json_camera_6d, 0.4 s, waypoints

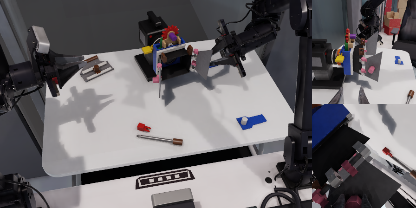R 143 -120 854, -90 43 7, 43 88 21, 15. L -181 -98 718, 89 -30 34, 46 67 -59, 19. Camera 698, 0 -65 -76
{"right": {"position": [0.143, -0.120, 0.854], "rotation": [-0.027, -0.216, 0.976, 0.433, 0.878, 0.206], "gripper": 0.015}, "left": {"position": [-0.181, -0.098, 0.718], "rotation": [0.054, -0.677, -0.734, 0.456, 0.670, -0.585], "gripper": 0.019}}

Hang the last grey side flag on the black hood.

{"right": {"position": [0.143, -0.116, 0.857], "rotation": [-0.026, -0.219, 0.975, 0.433, 0.877, 0.208], "gripper": 0.000}, "left": {"position": [-0.181, -0.098, 0.718], "rotation": [0.054, -0.678, -0.733, 0.457, 0.669, -0.586], "gripper": 0.019}}
